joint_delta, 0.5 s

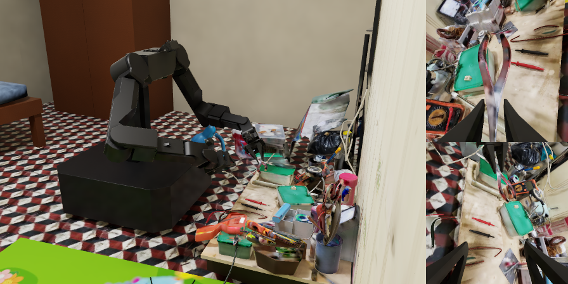R joints -30 50 54 -94 -2 29 -8, 527 -154 221, 40 78 -48, 82 -7 57, 69. L joints 21 -22 -23 77 -15 -45 -2, 601 113 158, 53 -67 -52, -83 -30 -46, 22. Torso joints 315. Base. Camera 1014 -1577 878, -34 88 -34, 93 36 0

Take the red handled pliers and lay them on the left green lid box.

R502506499500499501499501 L428540610530591560361478 B500500500
